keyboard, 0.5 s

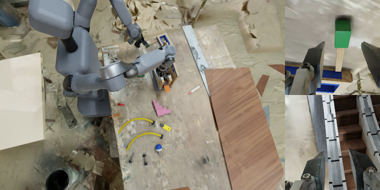R 148 933 419, 0 100 -1, 98 0 22, 31. L 46 1042 793, 39 88 27, -58 0 82, 44. Camera 1088, 1 96 26, 100 -1 0

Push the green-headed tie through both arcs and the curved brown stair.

L> d7 f18 w5 x1
